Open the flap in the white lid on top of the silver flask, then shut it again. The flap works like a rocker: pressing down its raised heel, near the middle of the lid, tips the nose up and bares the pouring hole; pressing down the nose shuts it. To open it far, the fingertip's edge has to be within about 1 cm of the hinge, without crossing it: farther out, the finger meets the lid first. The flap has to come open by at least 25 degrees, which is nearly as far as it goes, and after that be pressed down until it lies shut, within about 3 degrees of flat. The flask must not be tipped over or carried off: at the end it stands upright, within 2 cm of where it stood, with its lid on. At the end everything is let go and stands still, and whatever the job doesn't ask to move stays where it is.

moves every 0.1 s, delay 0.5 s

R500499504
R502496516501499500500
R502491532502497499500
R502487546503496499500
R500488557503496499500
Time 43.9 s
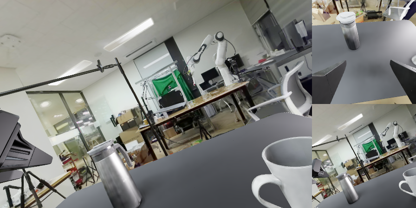C500 R444499311526564572594500467087

R499492565504495499500
R497496568504495499500
R495502568504495499500
R492506562504495499500
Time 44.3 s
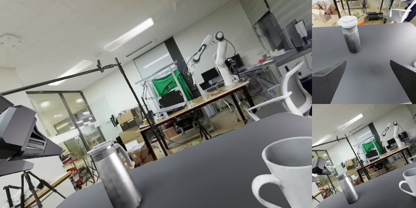C500 R445496322524563574595500469087

R491509553504496499500
R493508540503497500500
R495505525
R499501510
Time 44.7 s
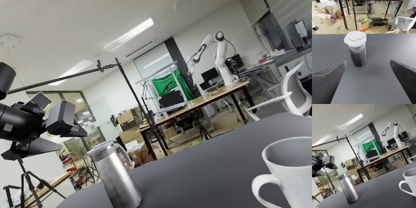C500 R444495345520560578597500476087

R500499503
hold
hold
hold
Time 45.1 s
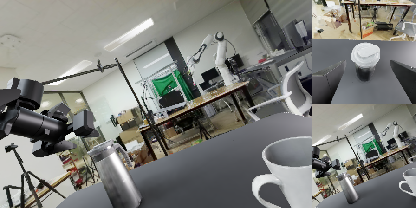C500 R441499366516556581598500481087

hold
hold
hold
R499500504500500500460
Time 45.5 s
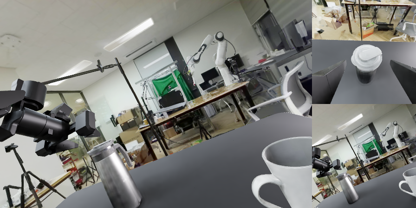C500 R441499366516556581598500481087

R499501509500500500460
R500500510500500500460
R501501510500500500460
R501499510500500500472
R500501511500500500484
R501500506
R500502505
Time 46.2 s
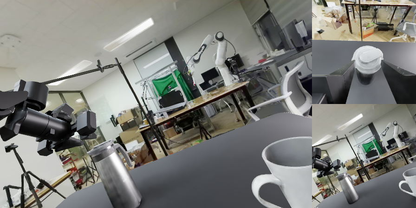C500 R440499369516556581598500481028

R500503506
R501503506
R501504504
R500506502
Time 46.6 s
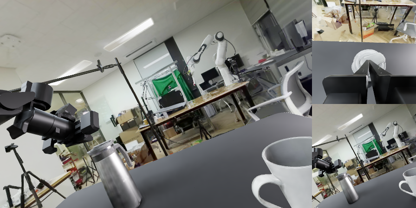C500 R440500373515556581598500481000

R500507502
R500505501
R500504501
R501504500
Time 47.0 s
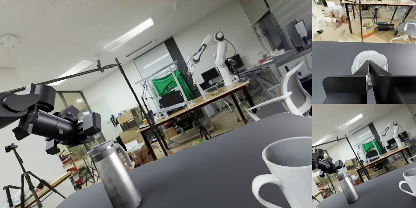C500 R441501375516556581598500481000

R501505499
R501504500
R501503500
R501504500
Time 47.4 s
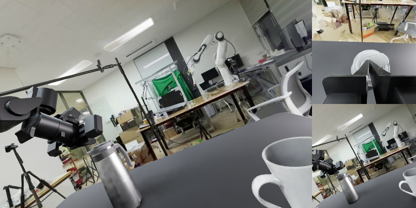C500 R441503375516556581598500481000

R501506499
R500507500
R501506499
R501506499
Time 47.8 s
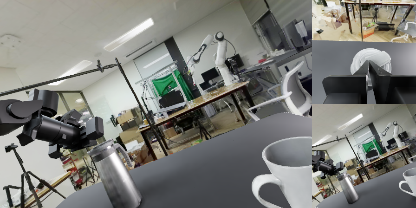C500 R441505375516556581598500481000

R500508500
R501508500
R501507499
R500506499
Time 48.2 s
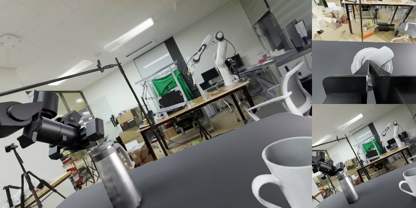C500 R440505375515555582598500481000

R501507500
R502506500
R501506500
R501507500
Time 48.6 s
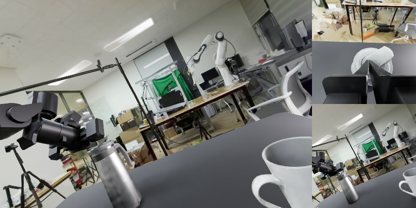C500 R440505375515554583598500481000

R501506500
R501507500
R501507499
R501506499
R500507500
R502506500
R502506500
R500497500
R501487499
R510483501
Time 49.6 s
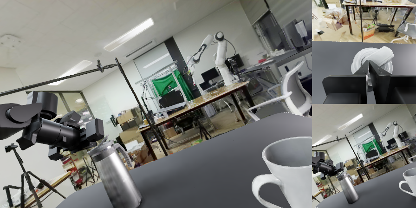C500 R440505375515554583598500481000

R517479504
R518489505
R514501504
R513508504
R508509502
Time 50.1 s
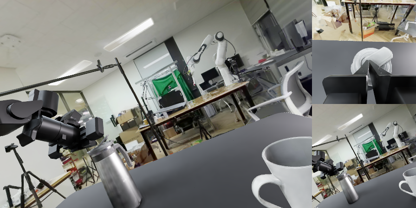C500 R442502376516556581598500481000

R502509500
R500511500
R499511500
R500506500
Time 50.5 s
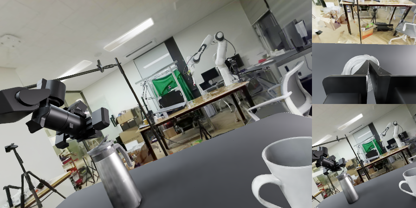C500 R448501377516556581598501480000

R500506500
R500508500
R500508500
R501508499
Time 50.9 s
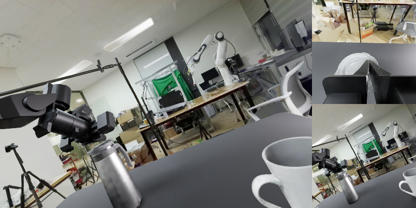C500 R449504377516556581598501480000

R501506499
R500500500
R500493500
R500489500
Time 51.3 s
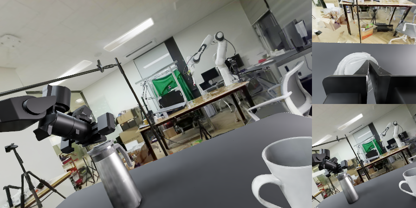C500 R449505377516555582598500480000

R500484500
R500488500
R500496500
hold
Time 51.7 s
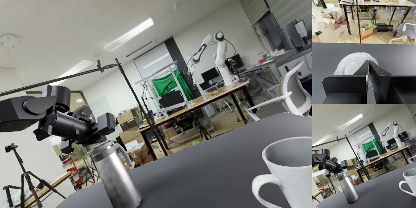C500 R449505377516556581598501480000

hold
hold
hold
R499495492500500499540
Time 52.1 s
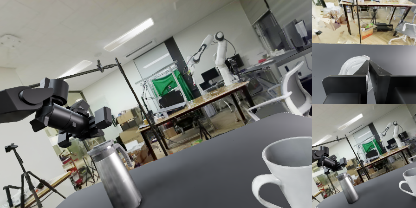C500 R449500377516556581598501480000

R497490485500500500540
R495482477500500500540
R495478473500500500540
R495478471500500500538
R495478471500500500526
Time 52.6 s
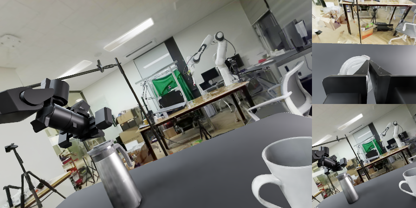C500 R449501377516557581598500481008

R496482477500500500505
R496486482
R498493491
R499498497
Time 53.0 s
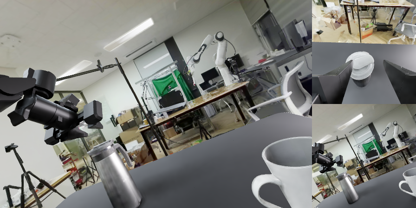C500 R447493368516556581598500481070

hold
hold
hold
hold
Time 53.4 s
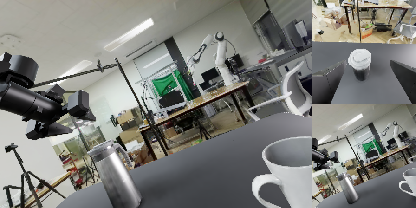C500 R445486360516556581598500481086

hold
hold
hold
hold
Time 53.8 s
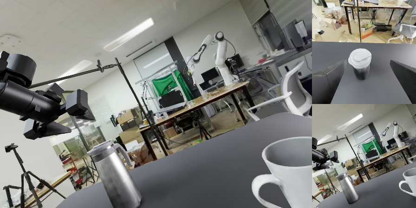C500 R445486359516556581598500481086

hold
hold
hold
hold
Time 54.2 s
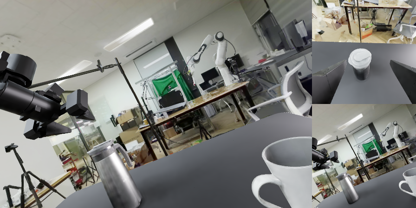C500 R445486359516556581598500481086

hold
hold
hold
hold
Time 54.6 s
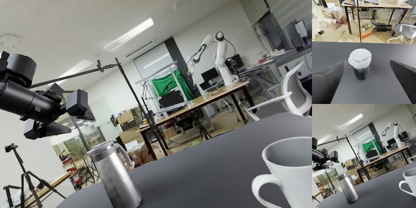C500 R445486359516556581598500481086

done
